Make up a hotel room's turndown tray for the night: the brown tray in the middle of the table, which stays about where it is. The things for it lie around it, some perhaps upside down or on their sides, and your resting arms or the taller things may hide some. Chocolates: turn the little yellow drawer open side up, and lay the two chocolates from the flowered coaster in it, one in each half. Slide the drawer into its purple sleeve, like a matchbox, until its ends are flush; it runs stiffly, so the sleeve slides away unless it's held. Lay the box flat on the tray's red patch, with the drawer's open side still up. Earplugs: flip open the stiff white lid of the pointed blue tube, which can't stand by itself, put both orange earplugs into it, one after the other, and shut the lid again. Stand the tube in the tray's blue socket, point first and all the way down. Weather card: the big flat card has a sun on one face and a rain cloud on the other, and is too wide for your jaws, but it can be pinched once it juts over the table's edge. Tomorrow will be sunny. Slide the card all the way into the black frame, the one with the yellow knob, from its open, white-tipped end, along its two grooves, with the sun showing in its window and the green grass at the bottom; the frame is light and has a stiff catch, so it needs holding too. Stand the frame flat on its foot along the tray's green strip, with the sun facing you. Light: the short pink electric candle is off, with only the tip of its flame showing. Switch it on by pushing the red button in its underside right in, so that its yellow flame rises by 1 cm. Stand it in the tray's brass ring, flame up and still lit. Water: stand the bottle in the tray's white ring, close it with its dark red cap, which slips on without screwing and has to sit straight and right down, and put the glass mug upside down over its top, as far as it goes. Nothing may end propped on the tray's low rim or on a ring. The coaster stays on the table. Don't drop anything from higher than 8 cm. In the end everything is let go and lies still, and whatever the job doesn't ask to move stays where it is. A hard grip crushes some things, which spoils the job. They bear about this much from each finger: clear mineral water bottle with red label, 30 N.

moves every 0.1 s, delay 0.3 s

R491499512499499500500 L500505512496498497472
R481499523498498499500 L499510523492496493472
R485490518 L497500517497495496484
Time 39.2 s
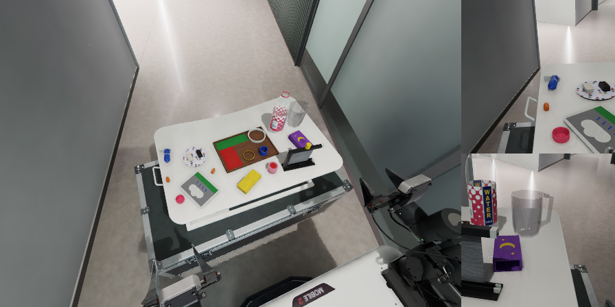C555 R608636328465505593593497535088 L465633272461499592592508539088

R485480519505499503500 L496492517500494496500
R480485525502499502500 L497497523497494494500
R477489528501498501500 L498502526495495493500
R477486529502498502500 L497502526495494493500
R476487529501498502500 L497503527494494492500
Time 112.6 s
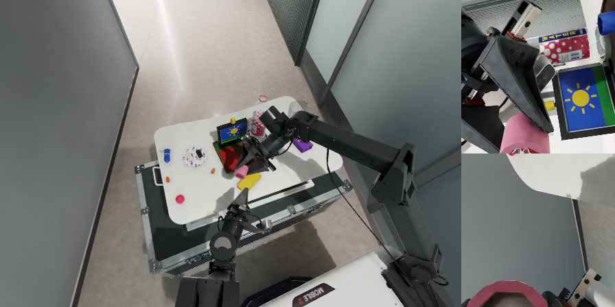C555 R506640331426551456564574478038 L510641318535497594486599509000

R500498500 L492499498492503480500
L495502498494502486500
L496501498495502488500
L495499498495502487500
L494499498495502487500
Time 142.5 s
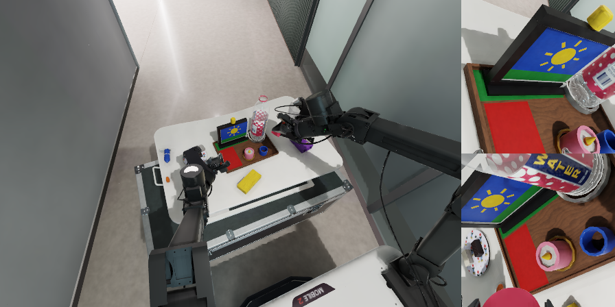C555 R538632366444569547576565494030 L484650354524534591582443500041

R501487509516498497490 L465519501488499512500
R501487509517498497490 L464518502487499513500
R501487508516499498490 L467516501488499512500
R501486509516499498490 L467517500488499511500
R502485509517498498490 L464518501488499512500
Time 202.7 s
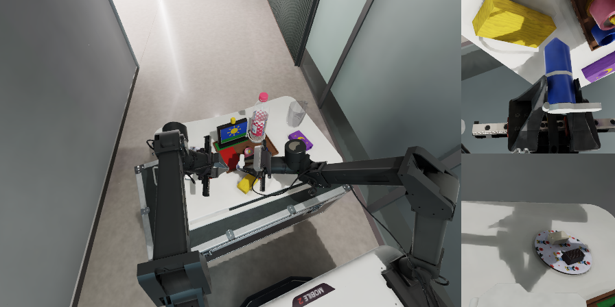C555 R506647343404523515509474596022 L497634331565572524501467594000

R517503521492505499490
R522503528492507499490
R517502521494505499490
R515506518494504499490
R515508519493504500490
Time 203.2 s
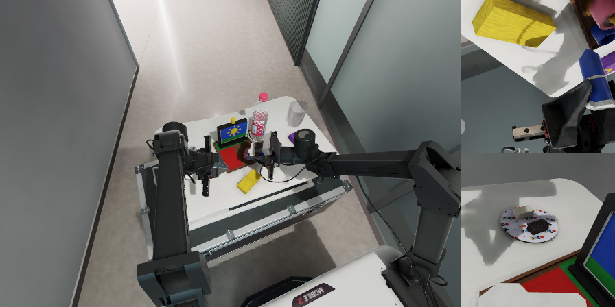C555 R516647356407527524520484597022 L497634331565572524501467594000

R517510522493505500490
R515513520493505499490
R507510509495502499490
R505509506496501500490
R505509507496501500490
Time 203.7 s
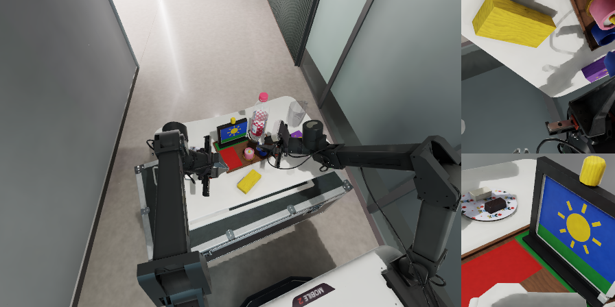C555 R525649367410530532531492595022 L497634331565572524501467594000

R505510508496502500490
R505508507497502500490
R504507505497501500490
R503507505
R503507505497501499490
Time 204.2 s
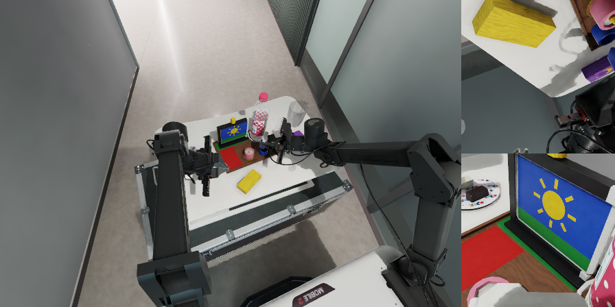C555 R528651371412532534535497594022 L497634331565572524501467594000

R503508504497501499490
R502507503
R501506502
R500505500
R499504500
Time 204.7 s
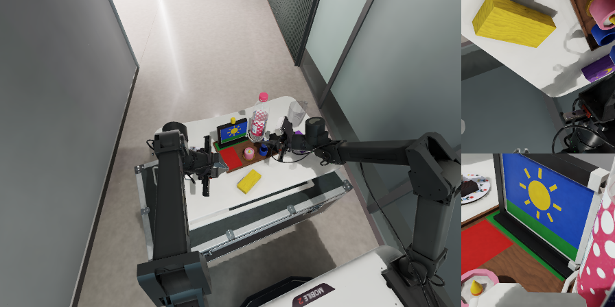C555 R530653374413534535537498593022 L497634331565572524501467594000

R499504500
R500503500
hold
hold
hold
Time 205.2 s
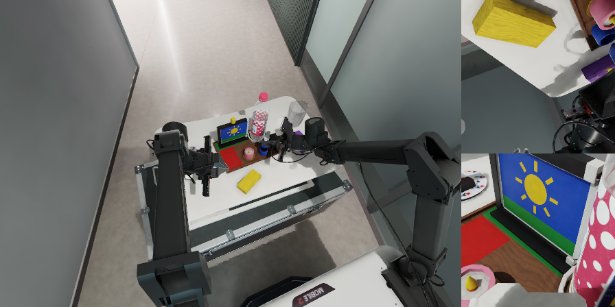C555 R531654374413534535537499593022 L497634331565572524501467594000

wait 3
R501503499
R502507498499500499490
R502509498
R502510499
R501509499
R501508500
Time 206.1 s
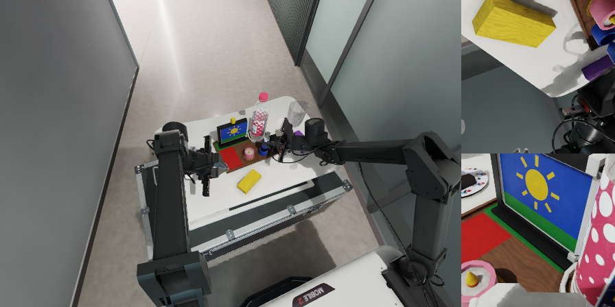C555 R531655374413535535537500593022 L497634331565572524501467594000

R500508500
R500508499
R501508499
R501511500
R501510500
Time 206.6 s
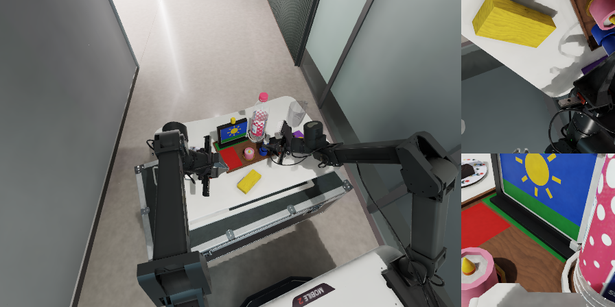C555 R531659374413535534537500593022 L497634331565572524501467594000

R501511500
R500509500
R500509500
R500505500
R500502500
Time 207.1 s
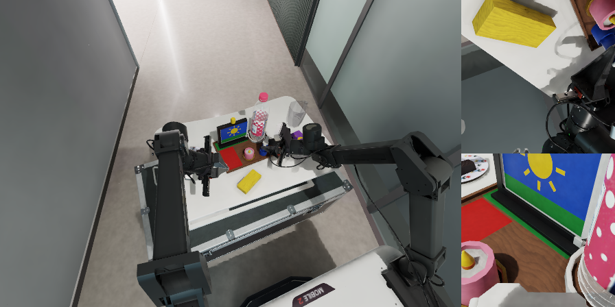C555 R531662374412534534536500593022 L497634331565572524501467594000

R500502500
R500503500
R501502500
R501502499
R501502499
R501502500
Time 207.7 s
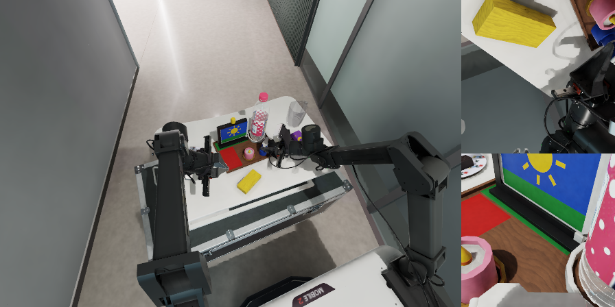C555 R531663374413535534536500593022 L497634331565572524501467594000

R501502500
R501502500
R501502500
R501502500
R501502500
R501502499
R500502499
hold
R501502500
R501502500
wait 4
R500501499499500500519 L502503500503506503540
R500501499499500500519 L504506501505512506540
R500500500500500500515 L506510501507517507540
R497490503503499503500 L506514500507518508533
R497490503504499503500 L505513500508519508520
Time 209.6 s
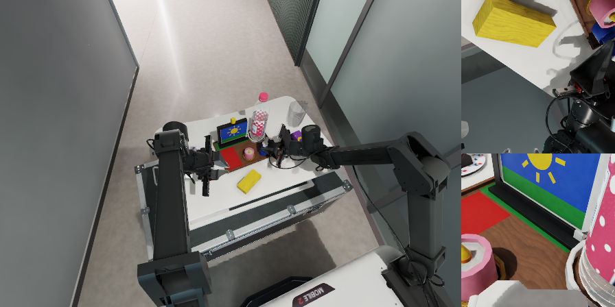C555 R531665373413537534537501593031 L497634331564573524506465593020

R497492502503499503500 L504511501509519508508
R508490496 L504512500508519508500
R519488492 L504513500508519509500
R525484490 L505513500508519509500
R525482491 L505512500509519509500
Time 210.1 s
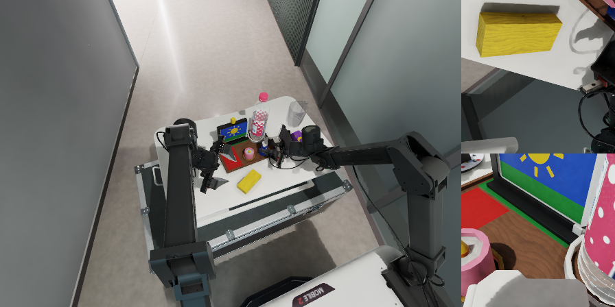C555 R532664373413536535537501593039 L500638332561578516536455582063

R514489494 L504512501509520508500
R504495496 L503512502508520508500
R500499497 L503513501508519508500
R500498498 L504513499508519509500
R500498498 L504512501509519509500
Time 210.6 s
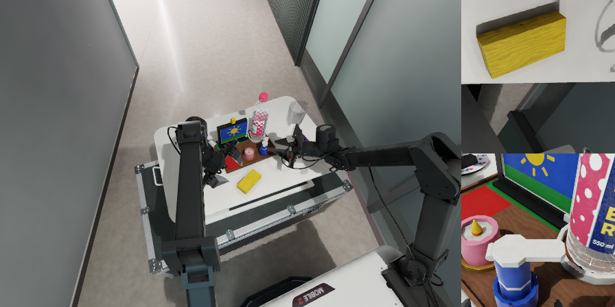C555 R541659371413535535538501593039 L502642332554584510564451559063

R500498498 L504510503510519509500
R500498498 L504510503509519508500
L504510503509519508500
L504511503509520509500
L503512503509520509500
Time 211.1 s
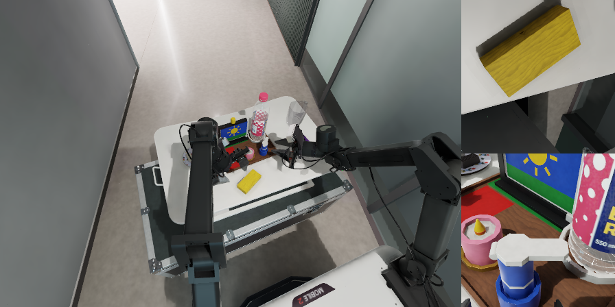C555 R541659370413535534537501593039 L505647332545589506584455531063

L503511503510519509500
L503509504510519508500
L504506506511519508500
L504507505511519508500
L503508504511519509500
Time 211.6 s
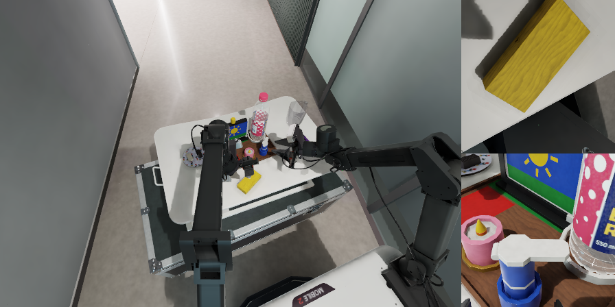C555 R541659370413535534537501593039 L507652332535593505594465498063

L502507505511519509500
L503507506511519509500
L504507506510519509500
L502503505507513506500
L502503505507511505500
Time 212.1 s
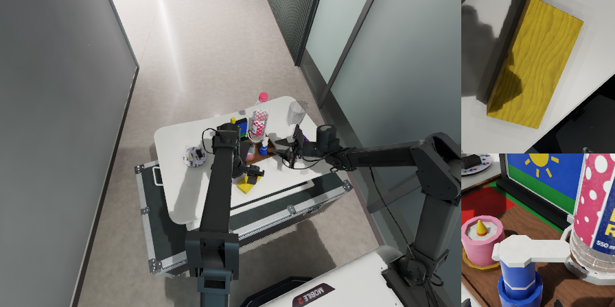C555 R541659370413535534537501593039 L509656333526596510592479466063

L501504504507512505500
L502504505507512505500
L503504505507513505500
L503504505508513506500
L502502505507510505500
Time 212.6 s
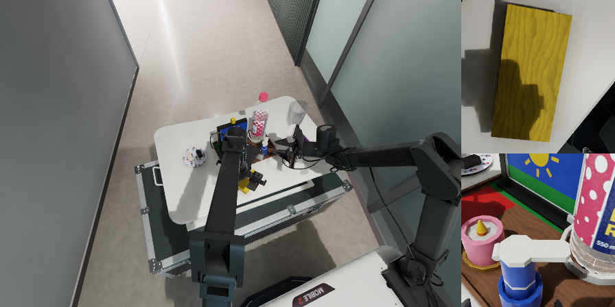C555 R541659370413535534537501593039 L511659334520597514583491445063

L501500504504505503500
L500498504502502501500
L499499503
L499499502
hold
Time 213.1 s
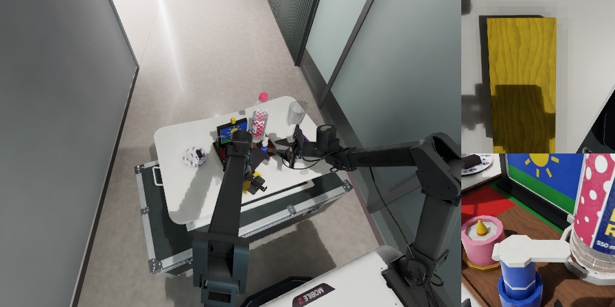C555 R541659370413535534537501593039 L512661334516597518574500433063

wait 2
L502510504
L504519506
L504520504
L504519502
L504515503
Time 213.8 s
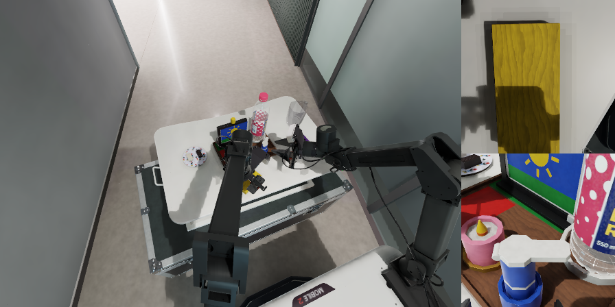C555 R541659370413535534537501593039 L512662335516597520574501433063

L503515502
L503514501
L503512501
L502509500
L502509500
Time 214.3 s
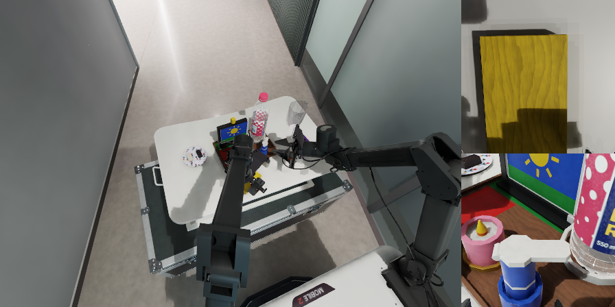C555 R541659370413535534537501593039 L514669337516597520574502432063

L502510501
L502512500
L502510499
L502506499
L502504499
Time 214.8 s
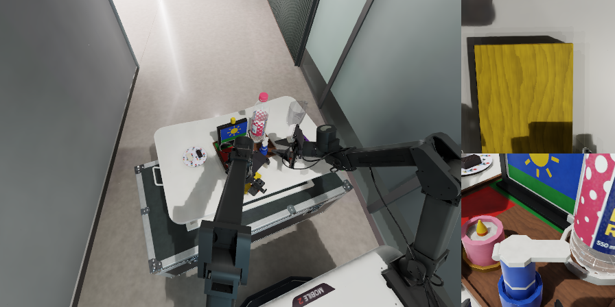C555 R541659370413535534537501593039 L514672338516597520574502432063

L501504499
L501504499
L501504499
L501502499
hold
hold
